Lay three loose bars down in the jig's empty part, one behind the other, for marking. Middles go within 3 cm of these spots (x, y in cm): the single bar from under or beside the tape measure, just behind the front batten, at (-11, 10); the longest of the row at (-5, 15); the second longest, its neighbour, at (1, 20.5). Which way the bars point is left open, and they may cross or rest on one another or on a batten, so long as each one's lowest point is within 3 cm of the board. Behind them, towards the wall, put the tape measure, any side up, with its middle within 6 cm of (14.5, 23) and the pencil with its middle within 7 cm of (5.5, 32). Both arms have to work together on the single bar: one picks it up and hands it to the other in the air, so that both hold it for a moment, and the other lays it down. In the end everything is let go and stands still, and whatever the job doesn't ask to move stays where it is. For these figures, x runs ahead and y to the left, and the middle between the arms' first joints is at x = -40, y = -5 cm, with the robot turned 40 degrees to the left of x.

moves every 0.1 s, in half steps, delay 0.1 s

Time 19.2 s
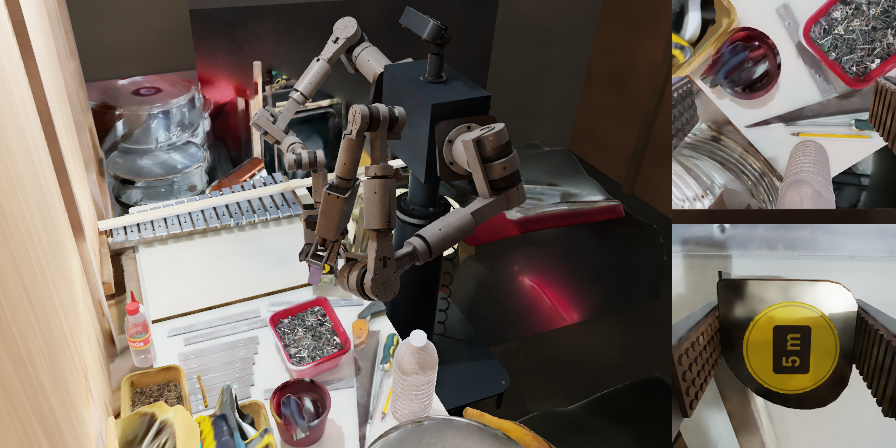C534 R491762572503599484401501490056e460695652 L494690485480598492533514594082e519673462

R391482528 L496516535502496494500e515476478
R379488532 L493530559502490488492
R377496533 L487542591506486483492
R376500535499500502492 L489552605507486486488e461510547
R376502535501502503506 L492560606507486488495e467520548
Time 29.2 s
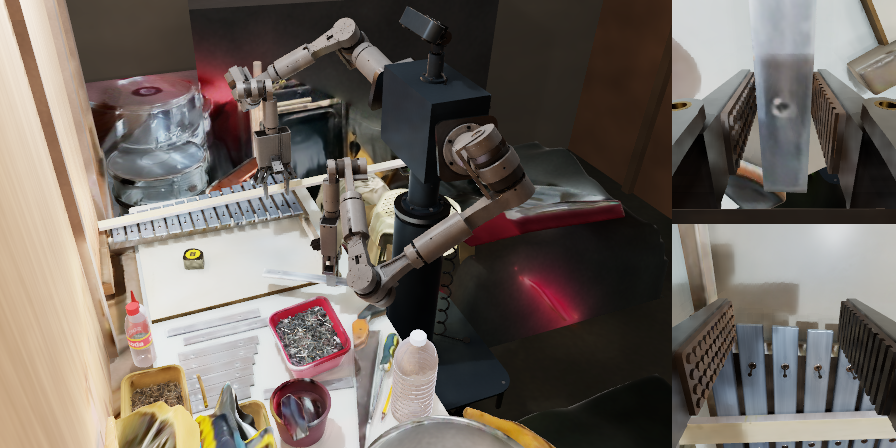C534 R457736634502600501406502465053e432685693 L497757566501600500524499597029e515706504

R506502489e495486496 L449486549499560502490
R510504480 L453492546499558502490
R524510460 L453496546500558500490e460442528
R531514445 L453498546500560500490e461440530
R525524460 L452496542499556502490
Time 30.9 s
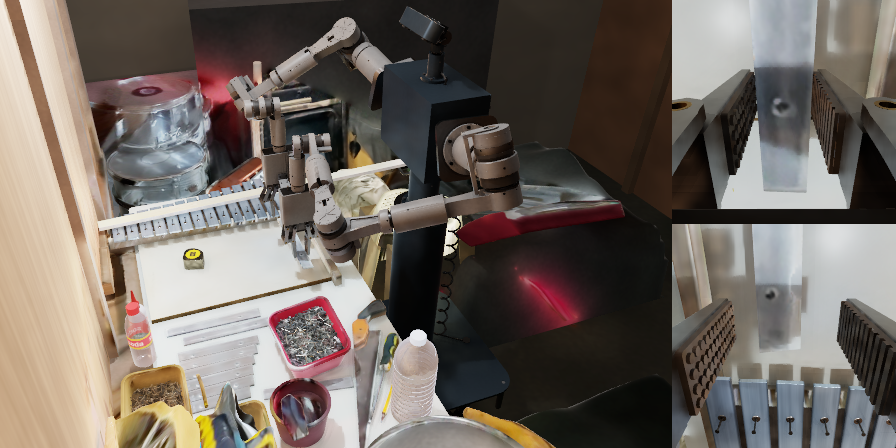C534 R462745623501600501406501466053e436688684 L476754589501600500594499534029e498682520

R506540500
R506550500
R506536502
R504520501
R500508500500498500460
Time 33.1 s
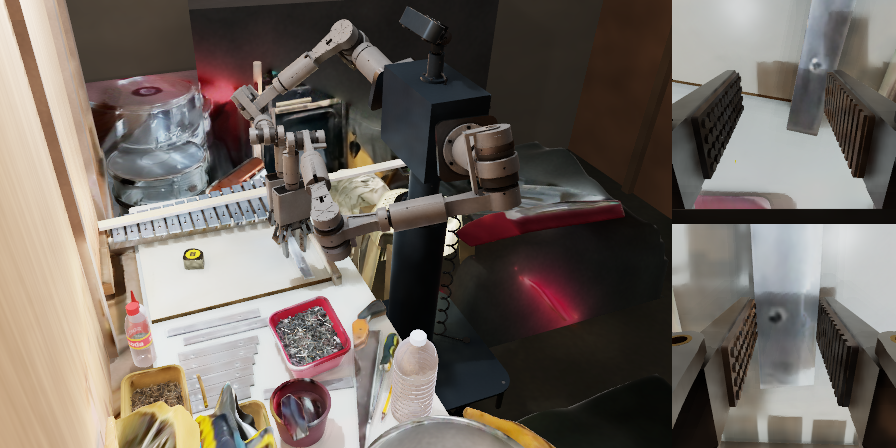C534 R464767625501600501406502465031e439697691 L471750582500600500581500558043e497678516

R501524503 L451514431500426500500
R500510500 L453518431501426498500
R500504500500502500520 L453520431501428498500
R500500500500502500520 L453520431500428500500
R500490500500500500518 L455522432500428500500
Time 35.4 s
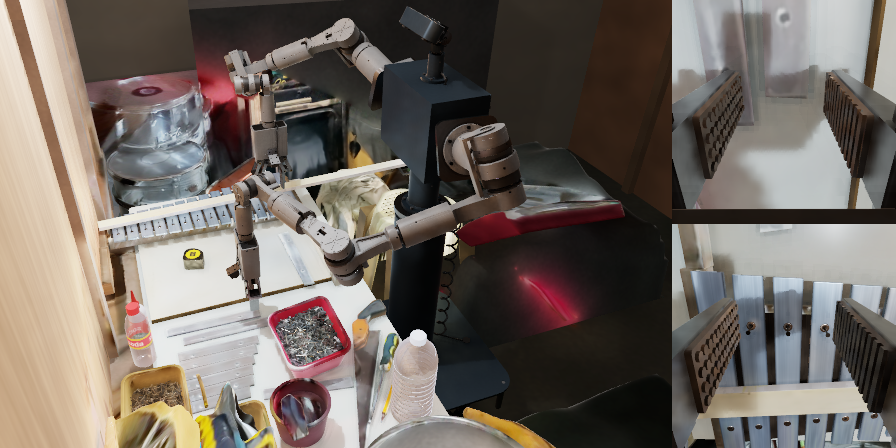C534 R453737646501600501406502466049e428678709 L447764549500600501467499594040e503686502

L501524503500500500482
L501526503500500500479
L501526503500500500492
L501524503500500500489
L500520500
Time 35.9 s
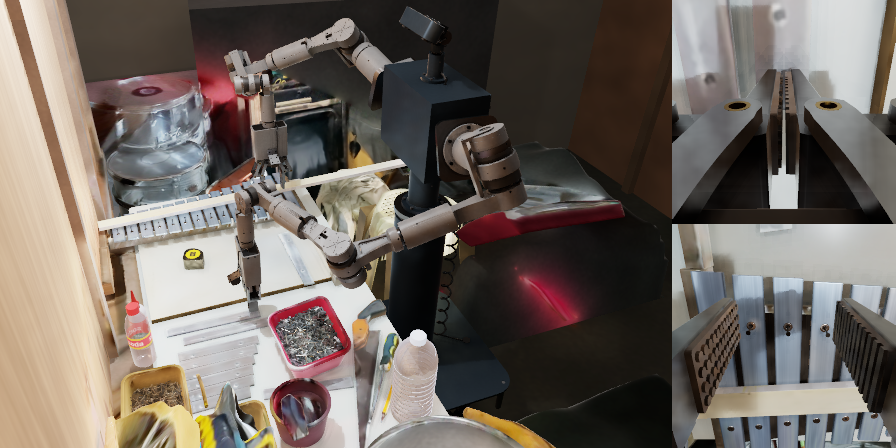C534 R453737646501600501406502466049e428678709 L447770549499600501466499594001e504688504

L500514500
L500508500
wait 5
L502500501
L504500501
L507500503
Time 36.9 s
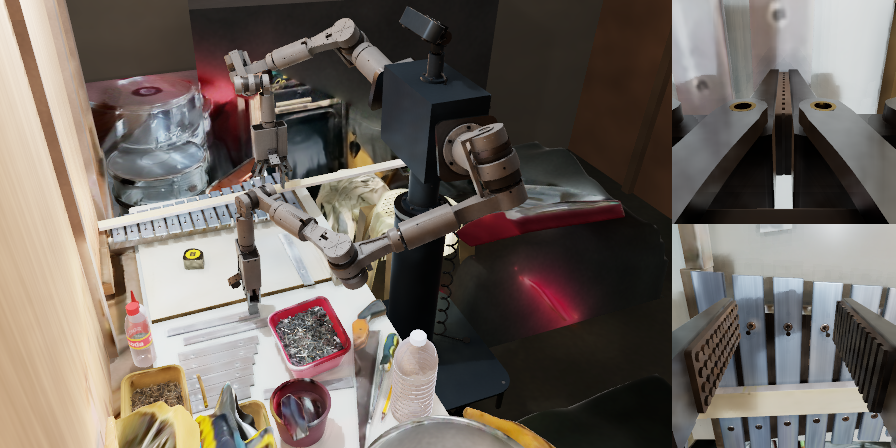C534 R453737646501600501406502466049e428678709 L447772549499600501466499594000e504689504

L513500505
L518502504
L519502505
L521502508
L521502508
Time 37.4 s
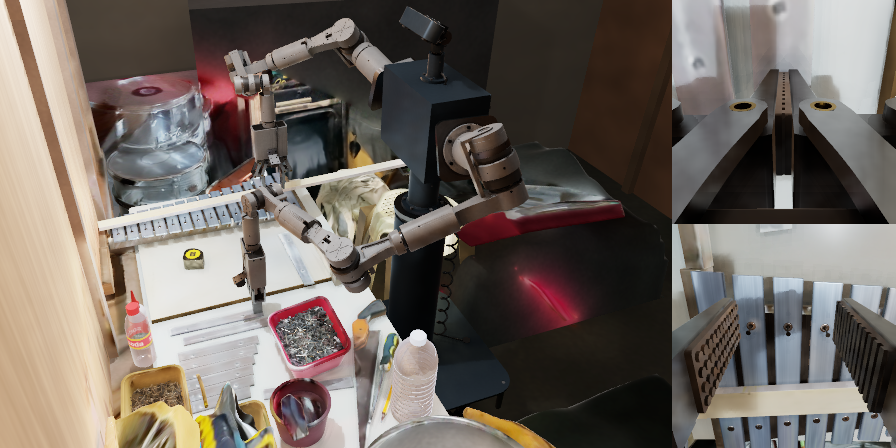C534 R453737646501600501406502466049e428678709 L450772551499600501466499594000e505691502

L521502508
L521502506
L521502506
L521502508
L521502508
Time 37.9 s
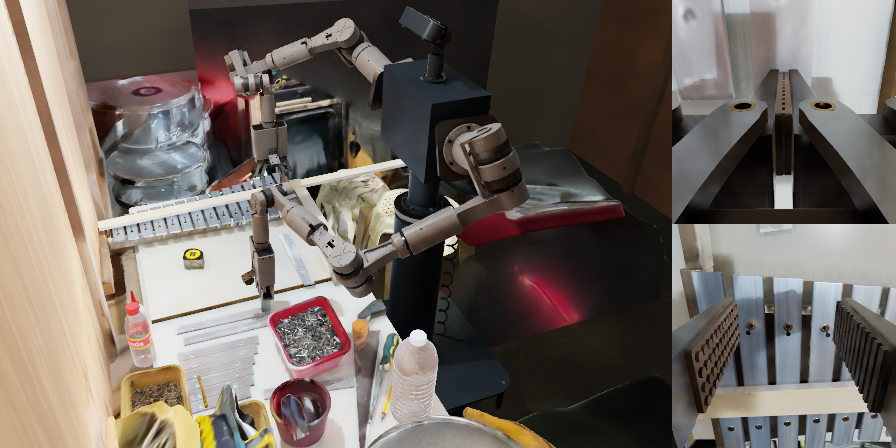C534 R453737646501600501406502466049e428678709 L455772553498600501466498594000e507693501

L519502505
L521502506
L521500508
L519500507
L516502504
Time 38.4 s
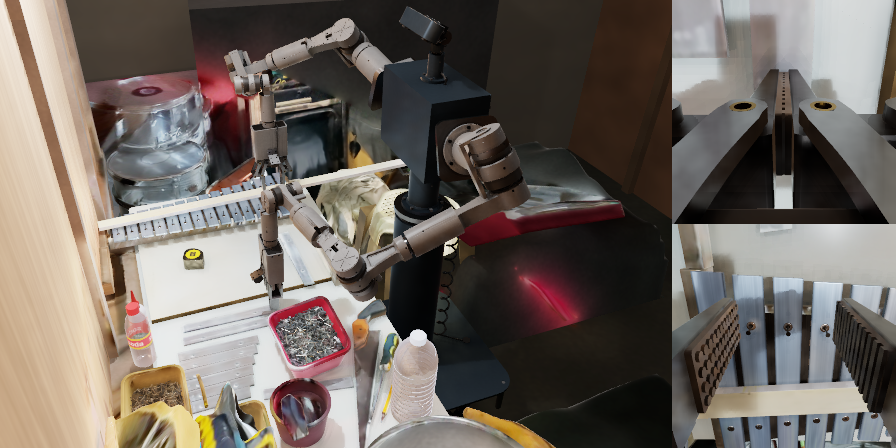C534 R453737646501600501406502466049e428678709 L460772555499600501466499594000e508694499

L510502502
L506494502
L502488501
L494486498500500500522
L491486496500500500522
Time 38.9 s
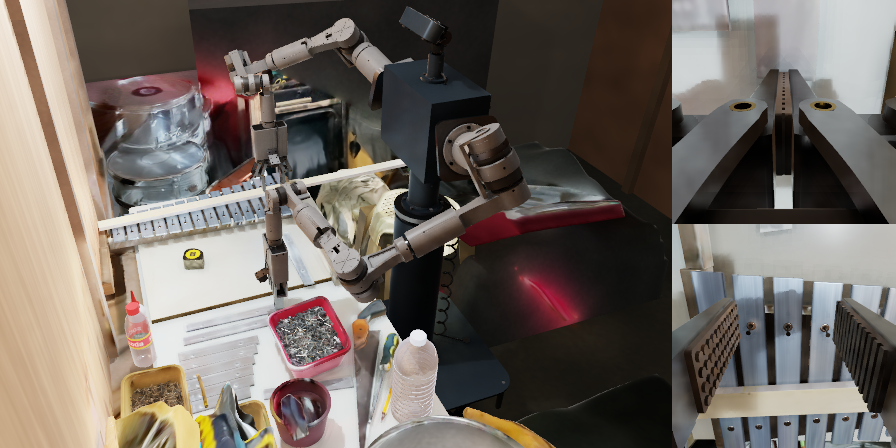C534 R453737646501600501406502466049e428678709 L463772555500600501466499594001e509695499

L489486496500500500540
L489486496500500500528
L493492497500500500518
L498498499500500500505
hold
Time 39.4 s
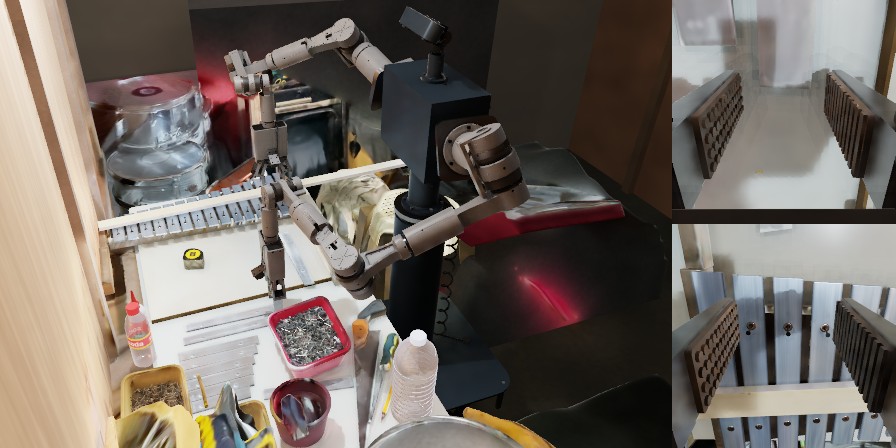C534 R453737646501600501406502466049e428678709 L461769554500600501466499594043e508693499

hold
L496506500500502500500
L491512501
L494520500500502500500
L496528500
L498522499
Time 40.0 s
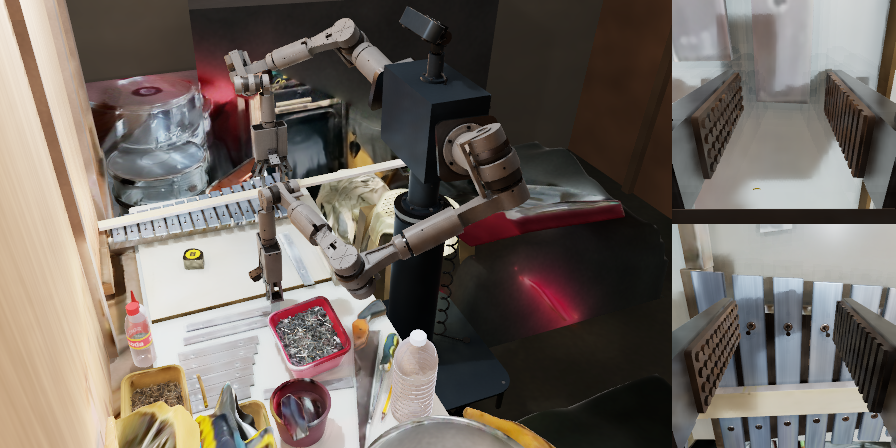C534 R453737646501600501406502466049e428678709 L459772554500600501467499594043e507693500

L500512500
L502504501500502500460
L502500501500502500460
L500498500500500500469
L500498500500500500471
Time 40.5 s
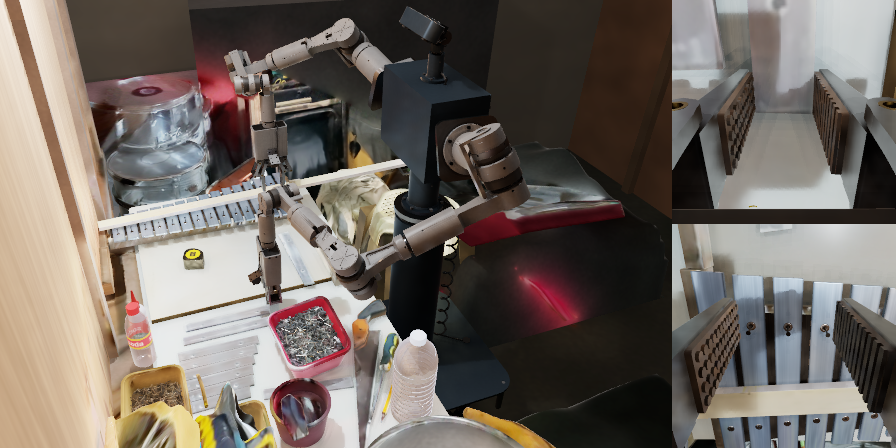C534 R453737646501600501406502466049e428678709 L459774554499600501468499595030e508694500

L500482500500500500471
L500466500500500500471
L499460502
L497458501
L498476499
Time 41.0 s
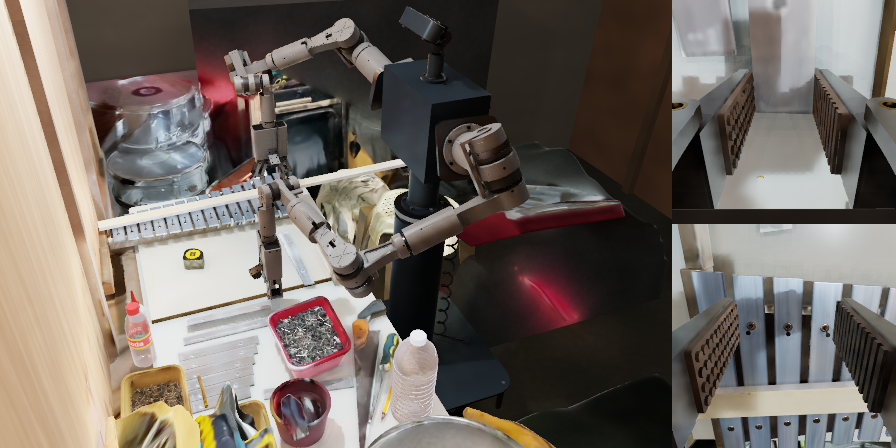C534 R453737646501600501406502466049e428678709 L460768554500600501468500595030e507692500

L498494499
hold
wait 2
L500494504500512500490
L503486510500522500490
L502474518500538500490
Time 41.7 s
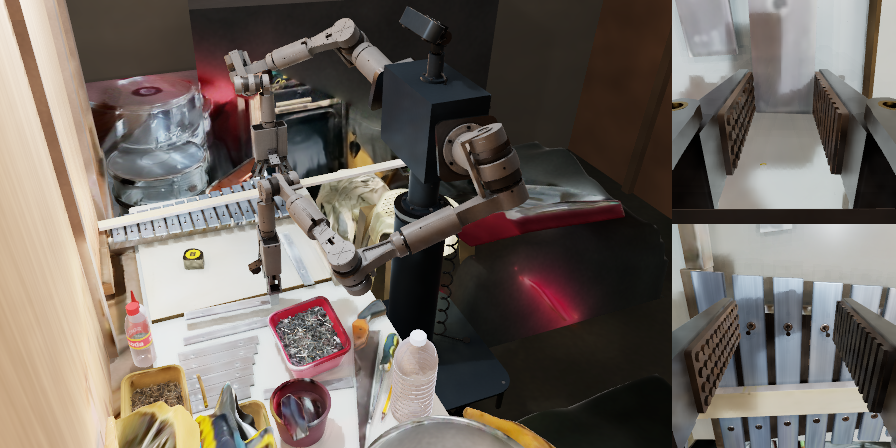C534 R453737646501600501406502466049e428678709 L460765555500600501474499596030e506690500

L502466522499554502490
L504472525499558502490
L503482527500558500490
L504492525500558500490
L504498525500558500490
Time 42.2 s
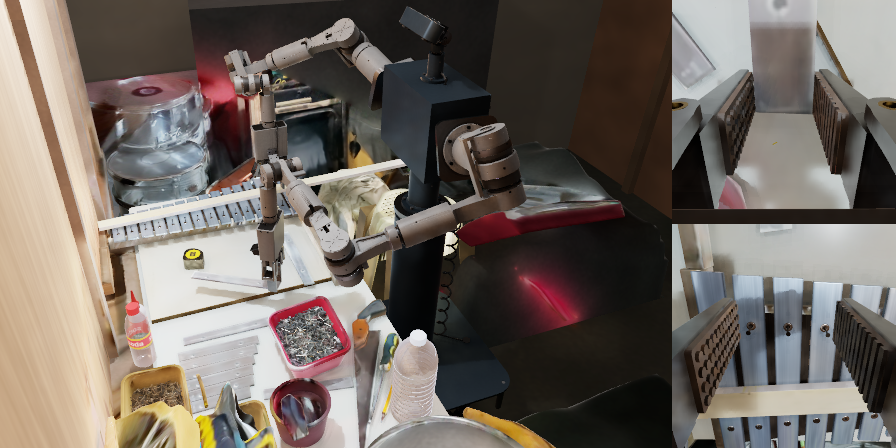C534 R453737646501600501406502466049e428678709 L461758561501600501526499597030e502684502

L504498525500558500490
L505498527500560500490
L505506526499558502490
L505514526499558502490
L506536524500558500490
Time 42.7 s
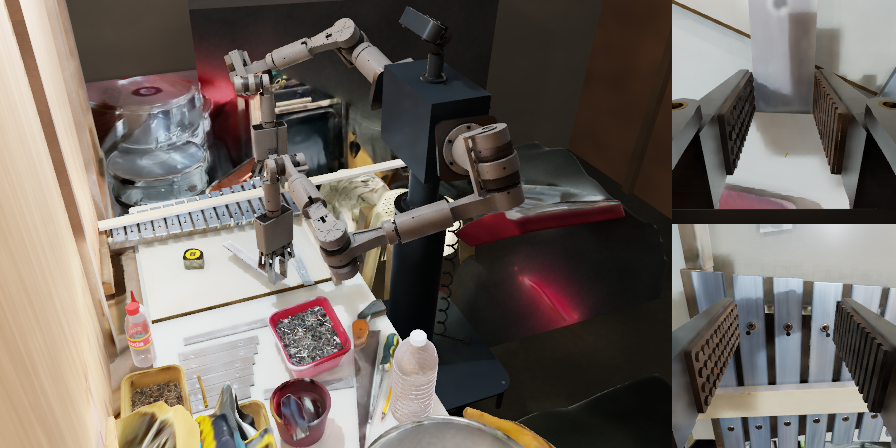C534 R453737646501600501406502466049e428678709 L462759568500600500575499566030e500682506

L504554523500554500490
L503548516498536499490
L505540508498520499490
L501524503500510500490
L502512501
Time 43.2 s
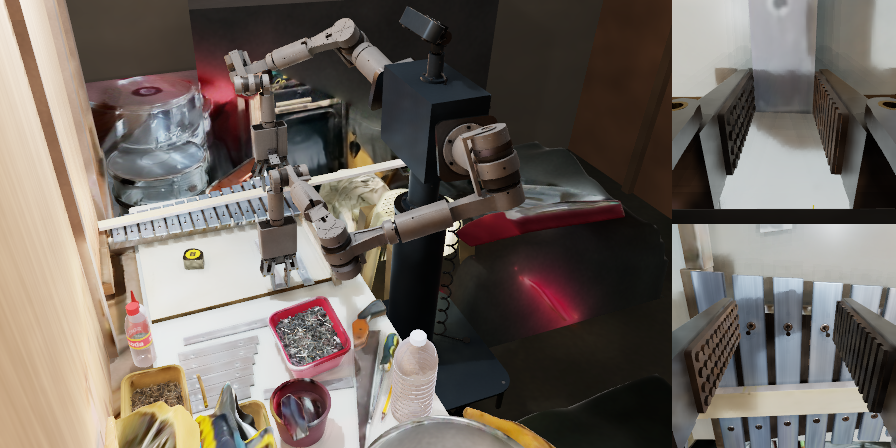C534 R453737646501600501406502466049e428678709 L463770572500600500594500535030e501685510

L500504500500500500516
L500500500500500500516
L500500500500500500515
L500500500500500500507
hold
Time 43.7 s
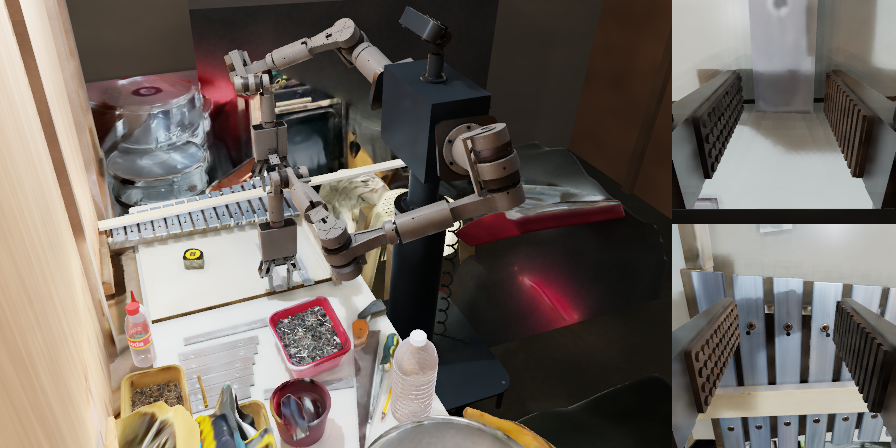C534 R453737646501600501406502466049e428678709 L463771572500600500594500534043e501685510

hold
L499490497500496500500
L498480495500494500500
L489462479500474500500
L481446465500452500500
L474454454502438501500
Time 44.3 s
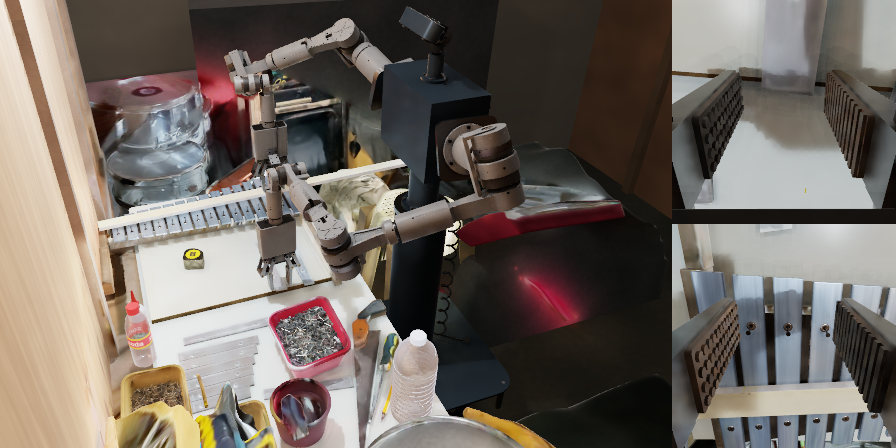C534 R453737646501600501406502466049e428678709 L462765569501600500587499548043e501684508

L471468446502430501500
L470482442500428500500
L472492443500426500500
L472494443500426500500
L472494443500428500500
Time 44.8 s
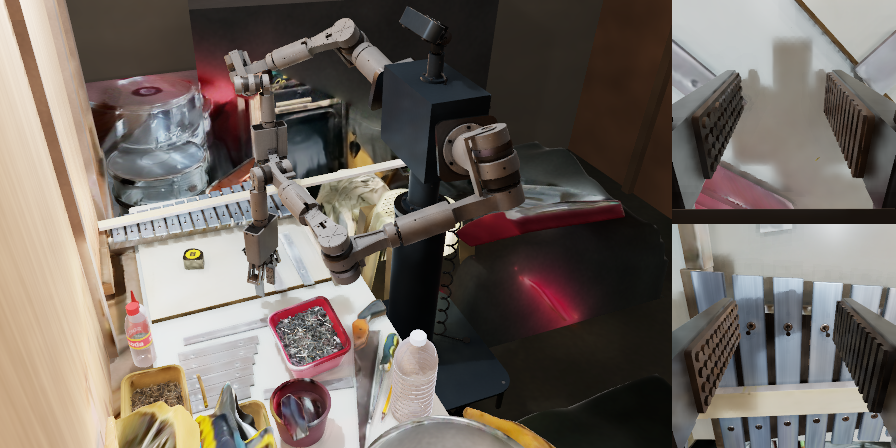C534 R453737646501600501406502466049e428678709 L454758555500600501536499593043e501682500

L474496443500428500500
L473498445500430500500
L480514456500444500500
L485530467500458500500
L491530479500474500500
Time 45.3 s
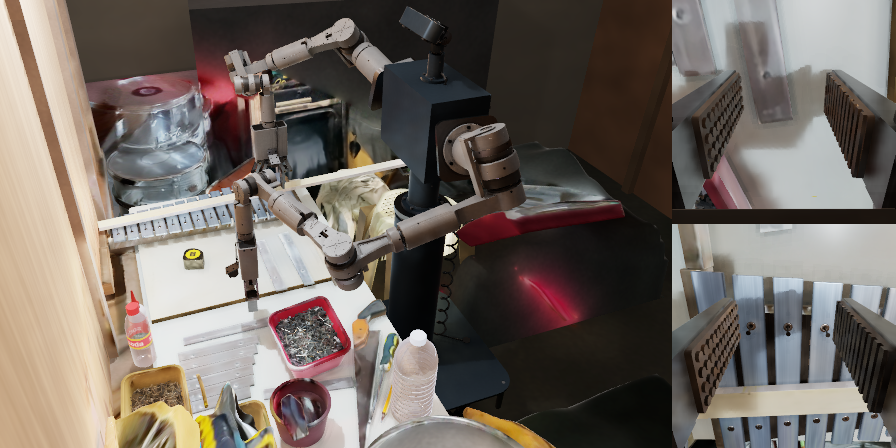C534 R453737646501600501406502466049e428678709 L447760541499600501474499597043e503683495

L495524490500488500500
L500512496
hold
hold
hold
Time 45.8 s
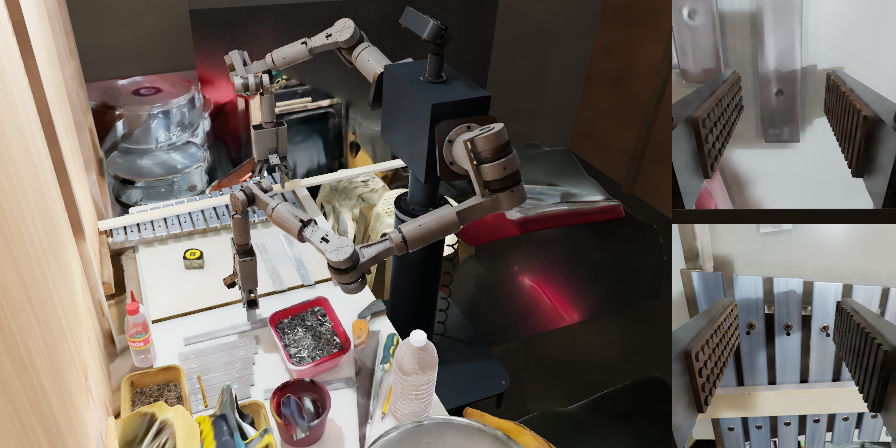C534 R453737646501600501406502466049e428678709 L446763539499600501465499594043e505685495

L500510500
L503518499
L504530500
L505542498500502500500
L505538498
L504528500
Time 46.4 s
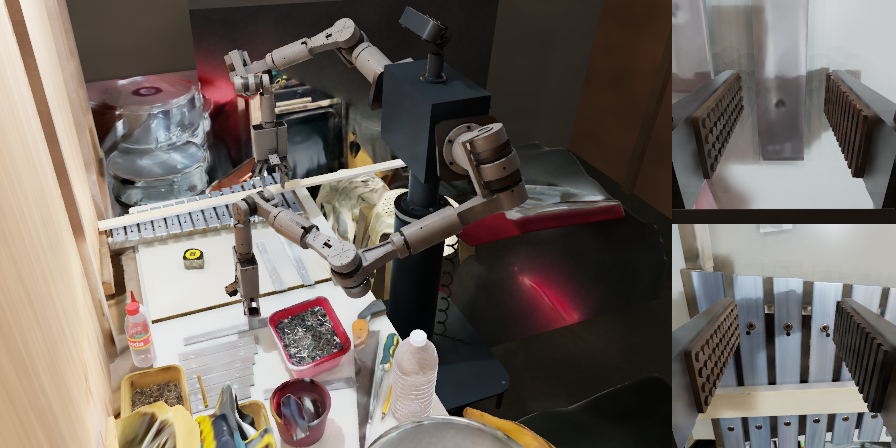C534 R453737646501600501406502466049e428678709 L447771538499600501465499594043e506688496

L502516501
L500510500
L500504500500502500460
L500500500501502498460
L501498498500500500469
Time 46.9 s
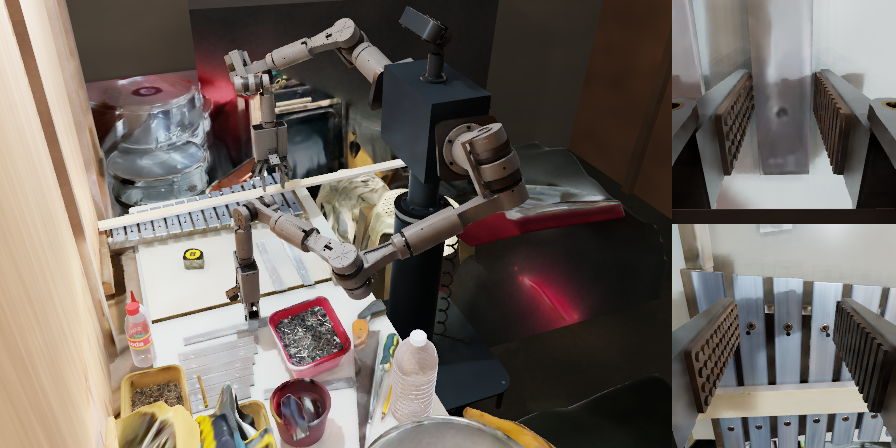C534 R453737646501600501406502466049e428678709 L447773539499600501466499594031e507689496

L501498498500500500472
L502484501500500500472
L499464502500500500472
L498460499
L498458499
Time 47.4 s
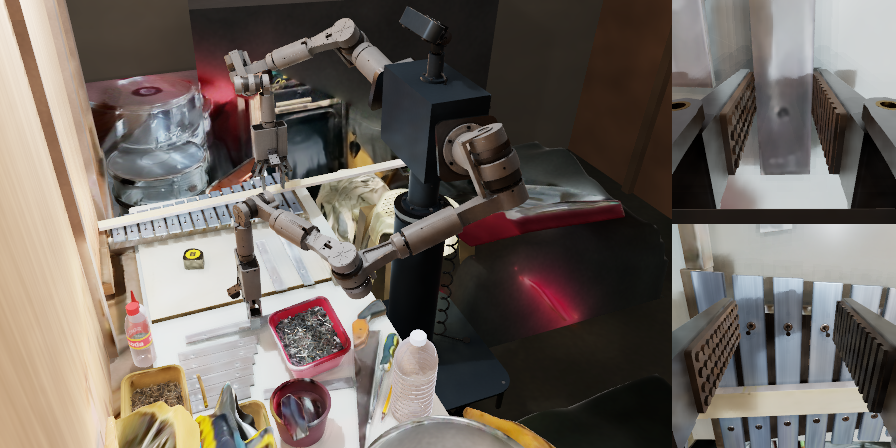C534 R453737646501600501406502466049e428678709 L448770538501600500467500594029e506688496

L500476500
L497494501
hold
hold
L498492510500510500490
L496486518500522500490
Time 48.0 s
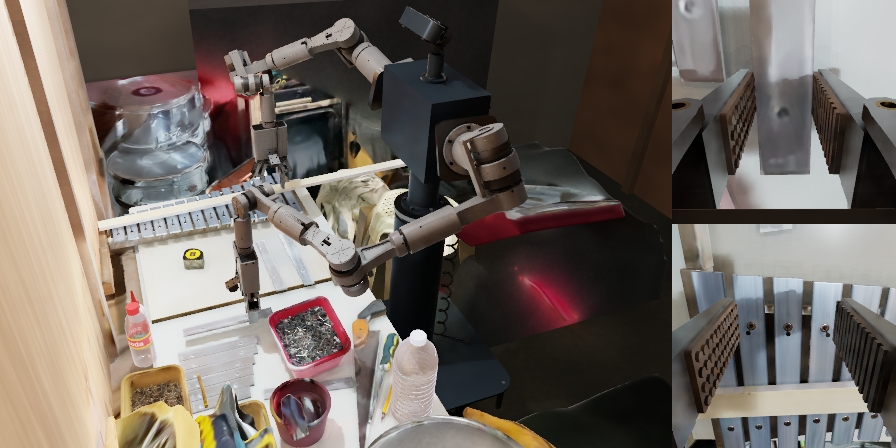C534 R453737646501600501406502466049e428678709 L448766538500600500468500595029e505686495

L492474533500540500490
L491464548500554500490
L487472553499558502490
L486482555499560502490
L489492553500560500490
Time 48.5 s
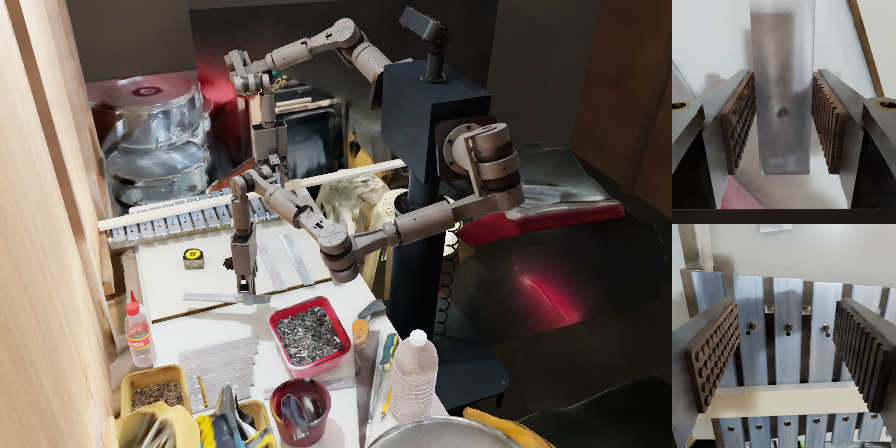C534 R453737646501600501406502466049e428678709 L445759549500600501513499599029e500680502

L489496553500558500490
L489498553500558500490
L489498553500560500490
L490506554500560500490
L490512554500558500490
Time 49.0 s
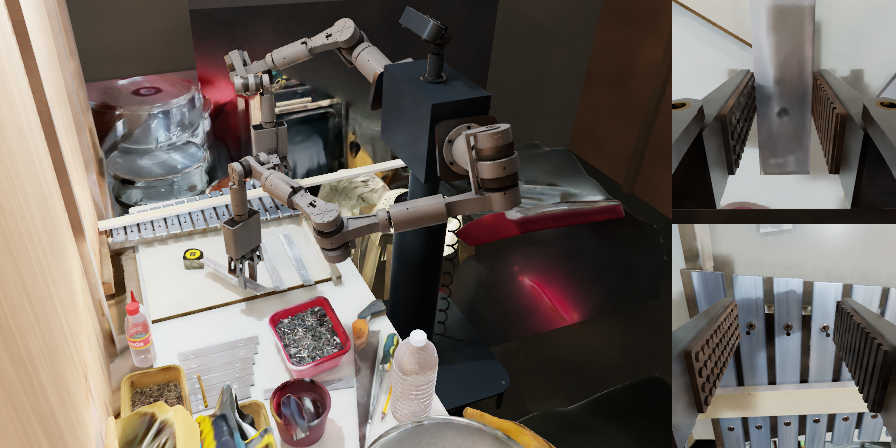C534 R453737646501600501406502466049e428678709 L443759563501600501566499575029e497677515

L491534552499556502490
L490552550499556502490
L496548535498538499490
L499540521498520499490
L501524509500510500490
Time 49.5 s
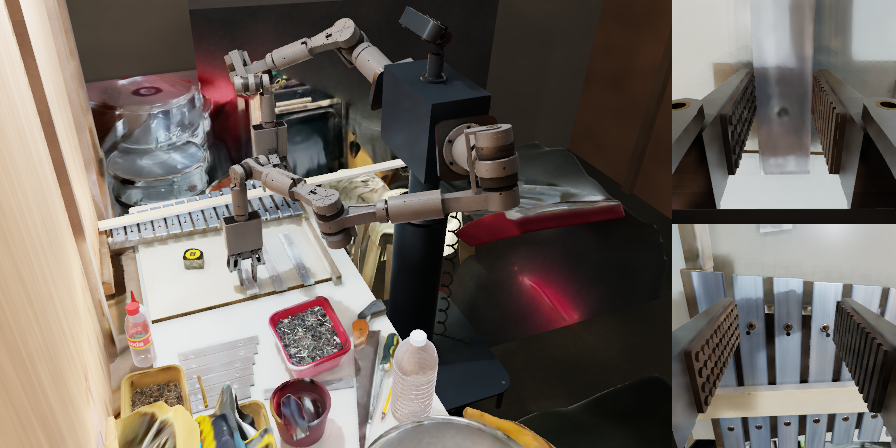C534 R453737646501600501406502466049e428678709 L440768575500600500593500537029e497678530

L501512503e497492501
L500506500501500498517e496486500
L498498495498500499517
L500498500500500500516
L499500502500500500507
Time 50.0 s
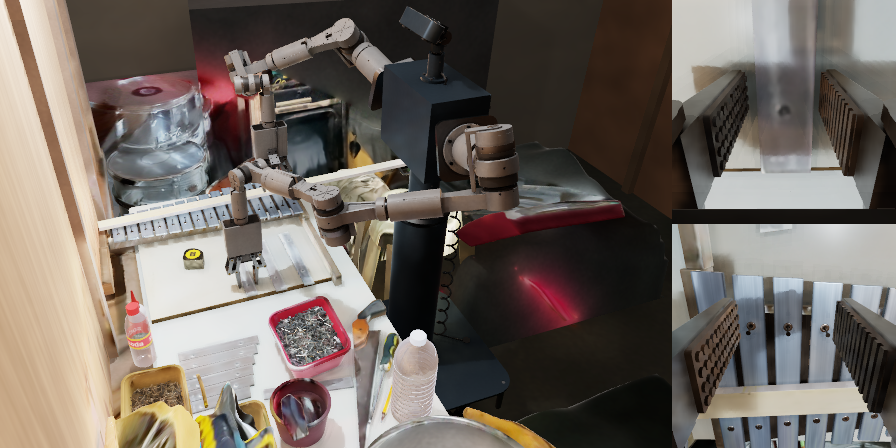C534 R453737646501600501406502466049e428678709 L440771576501600500594499535040e497677532

hold
hold
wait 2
L500490500
L500478500
L504448495500502500500
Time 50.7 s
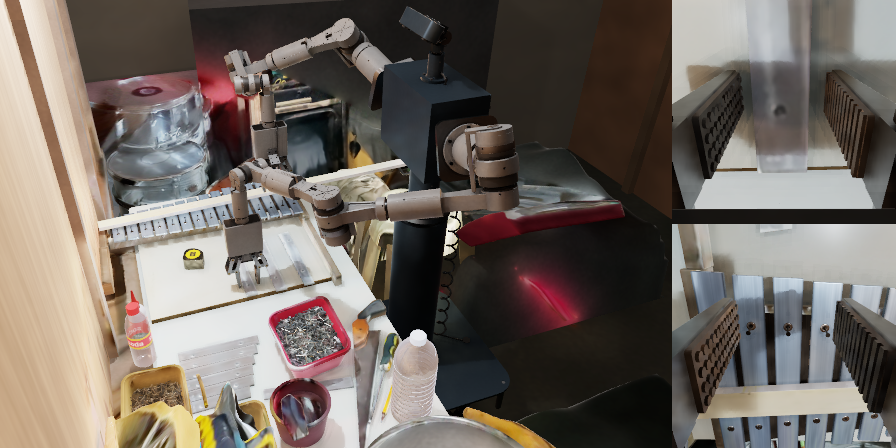C534 R453737646501600501406502466049e428678709 L440770576501600500594499534043e497676531

L508422490502504501500
L510408485501508503485
L514402480499508502485
L510426485500506500484e491450462
L506452489502506501500e495464474
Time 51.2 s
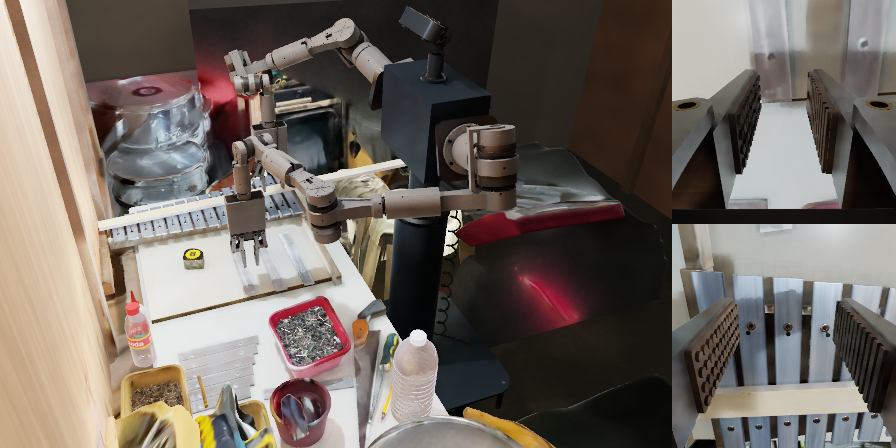C534 R453737646501600501406502466049e428678709 L444749573501600500596499529024e494667521

L501476492
L501494498
hold
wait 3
Le500502504
L504500500497508501500e501508503
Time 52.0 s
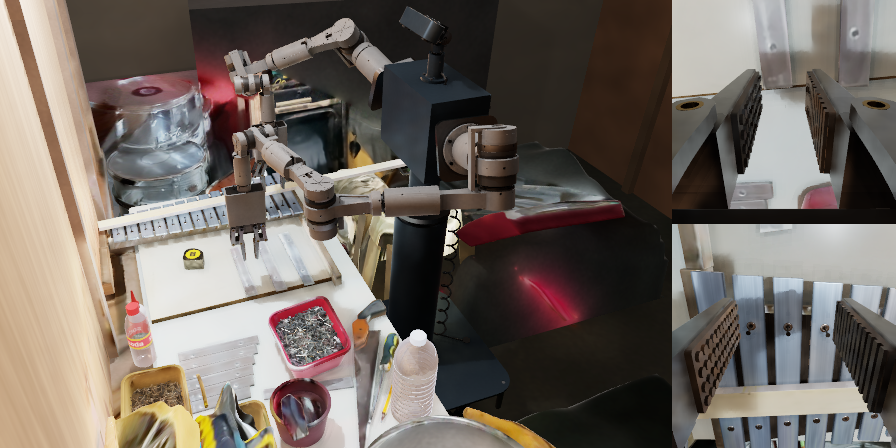C534 R453737646501600501406502466049e428678709 L444744572500600500596500527023e493663517

L508498501497518501500e503516499
L513496500499526502500e506524496
L513492499499532502500e507532492
L512488496499536504500e508538495
L509484493500538506500e512544492
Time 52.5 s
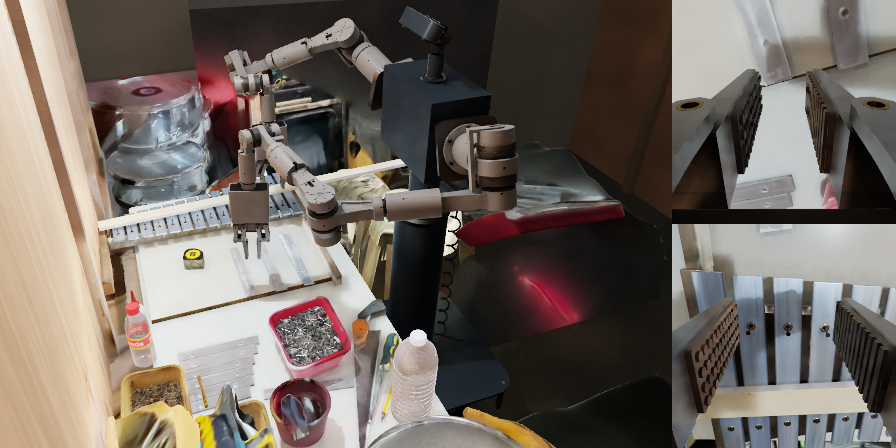C534 R453737646501600501406502466049e428678709 L446742570498600498600502505023e494669516

L505480487500540506500e514550490
L500474478498540510500e518554492
L497470469500538513500e523560489
L496470454500534513500e525562490
L496470437498528512500e529564492
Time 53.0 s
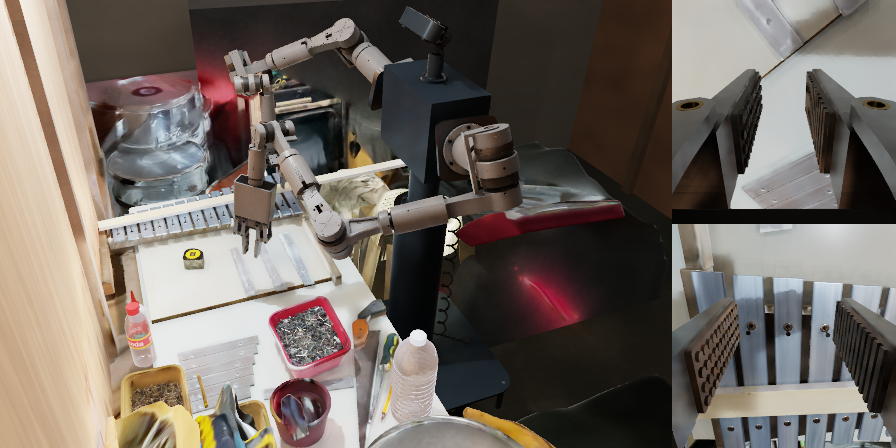C534 R453737646501600501406502466049e428678709 L446735563487599498593511466023e499683514

L500472421496520511500e532564495
L506478408498514510500e536564494
L518486394498508506500e539564493
L534498380497502501500e542562496
L551508376498498499500e544562497
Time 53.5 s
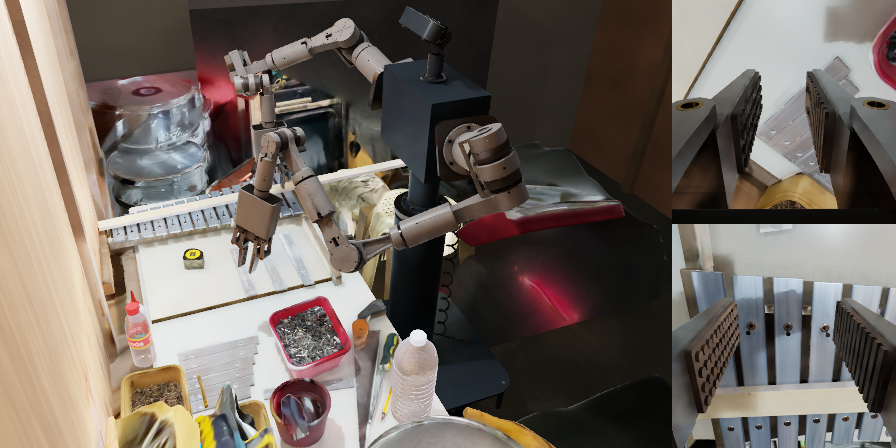C534 R453737646501600501406502466049e428678709 L448728537478597496585517451023e508699512

L570520377500492496500e545558500
L585530382502488490500e544554502
L597538395503486486500e544548502
L605540409504486484500e542544503
L606540427506486485500e539538504
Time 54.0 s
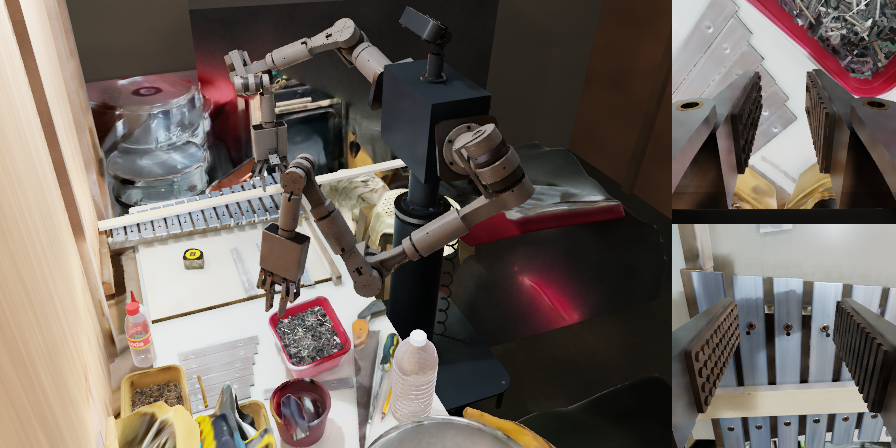C534 R453737646501600501406502466049e428678709 L470734505486599493590510457023e520713512

L602538444507486486500e537532505
L595534458507486486500e530526505
L578526474507488488500e525520503
L558520483506492489500e516514502
L533512491504496495500e510508502
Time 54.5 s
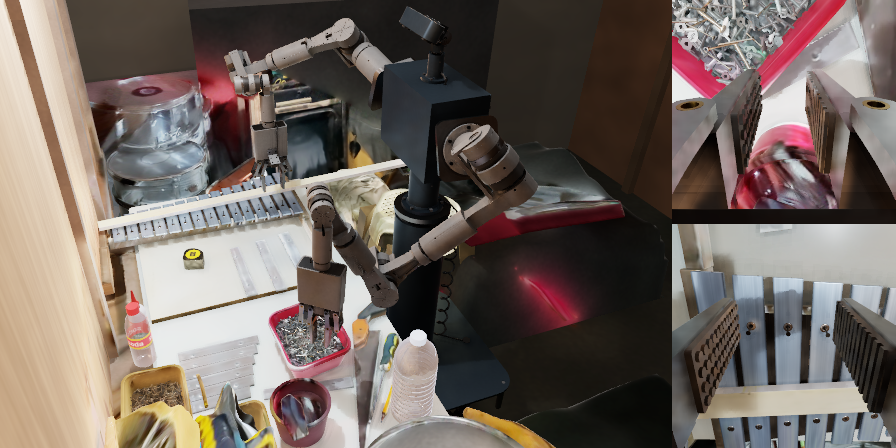C534 R453737646501600501406502466049e428678709 L494742493499600498595500468023e528721513

L513504499e504504501
hold
hold
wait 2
L513506500499500497500
L526510499498500495500
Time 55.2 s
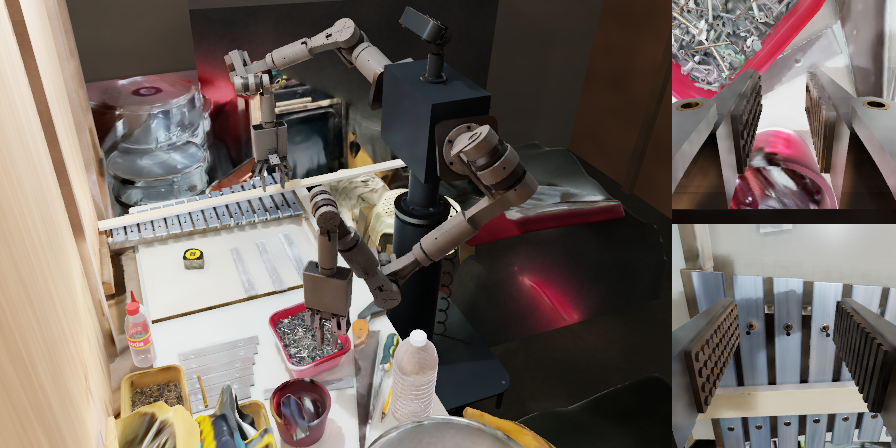C534 R453737646501600501406502466049e428678709 L497744492501600499595499469023e530722513

L551520500496500492500
L570526501493500489500
L578530502493500489500
L580532502493500489500
L576532503493498489500
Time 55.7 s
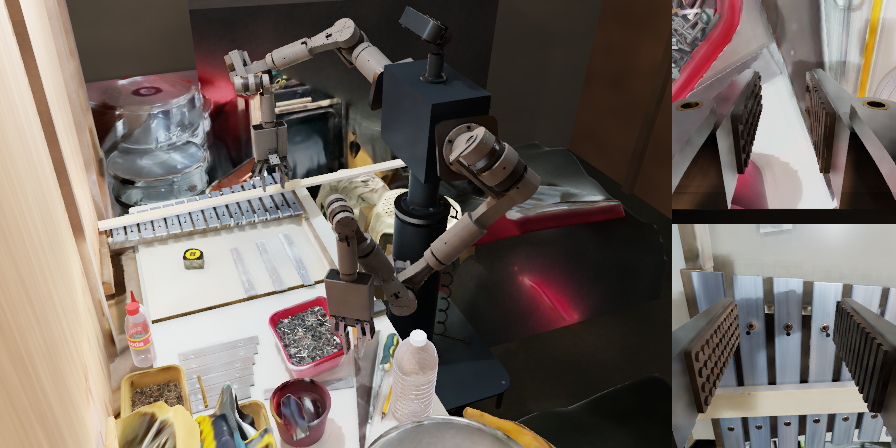C534 R453737646501600501406502466049e428678709 L514750492509599494595490470023e540728514

L570532502493498491500
L558534500494500493500e570526494
L547534500495500496500e569522494
L544532497494500498500
L541534498494500498500
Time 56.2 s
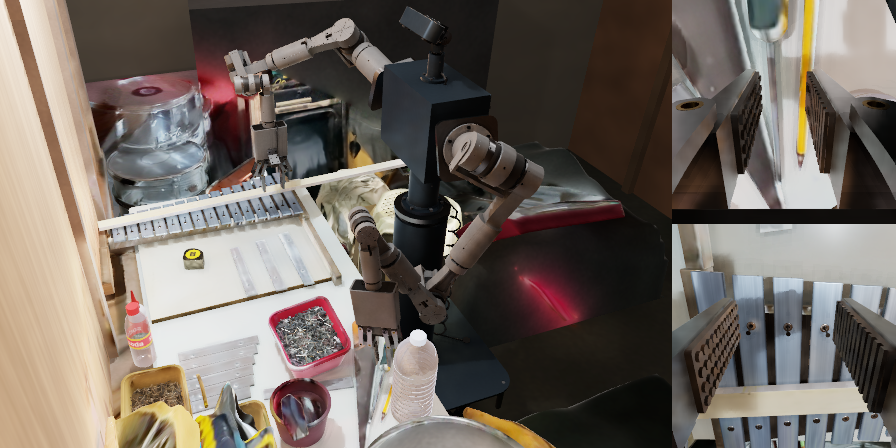C534 R453737646501600501406502466049e428678709 L529758492515598489594483471023e557735515

L532526501
L523516502
L511508500
Le508500490
Le504500491
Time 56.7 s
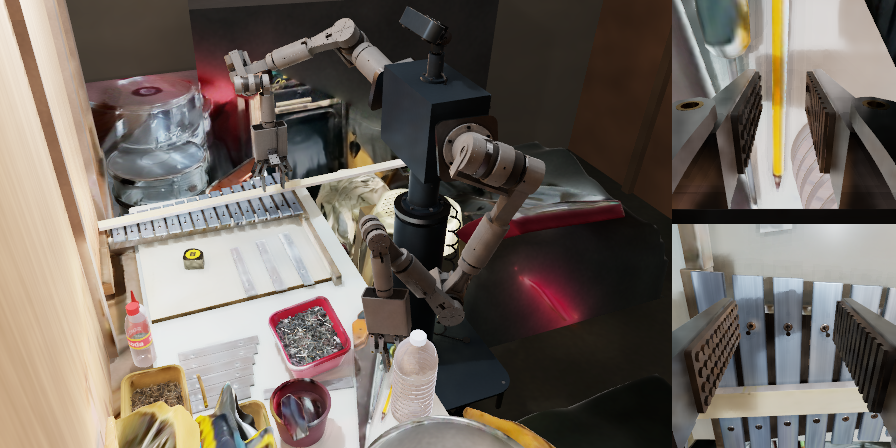C534 R453737646501600501406502466049e428678709 L535763492515598487594482471023e567737516

hold
hold
hold
L499506497499500502500
L498512493500500504500
L504526491500500504500
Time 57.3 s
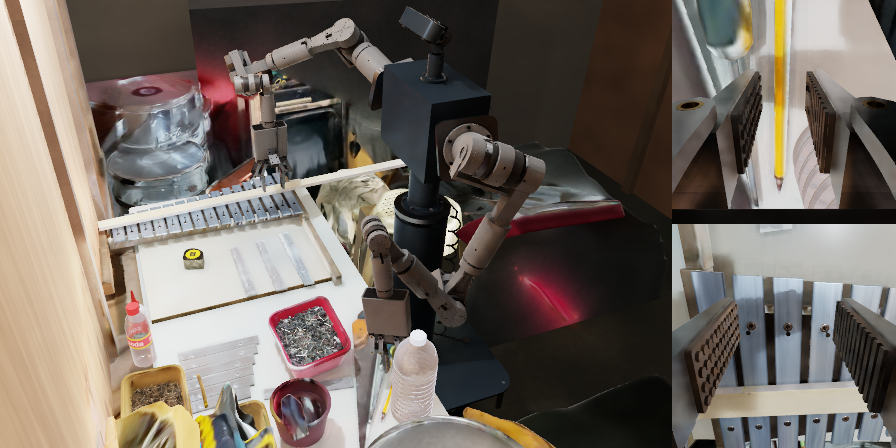C534 R453737646501600501406502466049e428678709 L534764492514598487594483471023e569738515

L505536491500500504500
L508534495e549502482
L508528496e540500474
L508516495
L505510498
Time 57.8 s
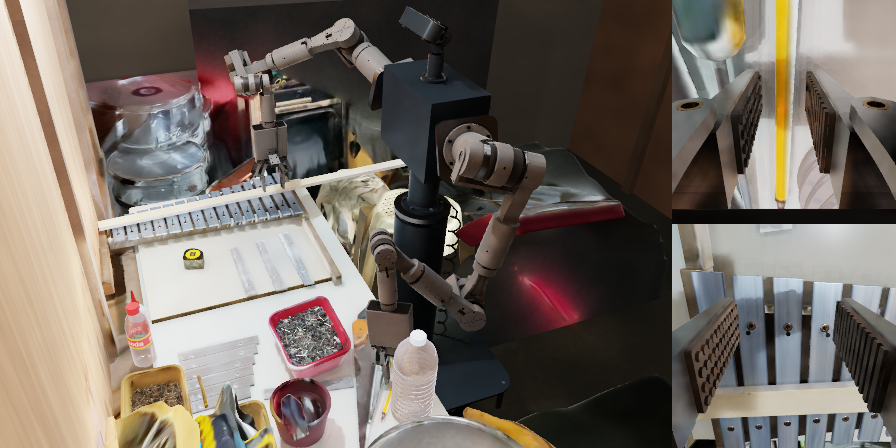C534 R453737646501600501406502466049e428678709 L535772490511599487595486471023e578738512

L501506498500500500477
L500502500500500500477e508496479
L502502501500500500489e510496474
L503500497500500500494
L500492500499502497494
